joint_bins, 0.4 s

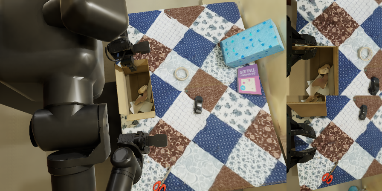R joints 1 -72 64 -130 -91 3 -57, 170 -251 132, 27 -2 -96, -9 -100 0, 32. L joints 15 50 -47 -124 80 23 64, 153 164 96, 25 1 -97, 1 -100 0, 3. Camera 144 -295 1120, 3 28 -96, 99 -12 0

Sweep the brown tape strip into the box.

128 128 128 128 128 128 128 85 128 125 127 134 122 127 123 0
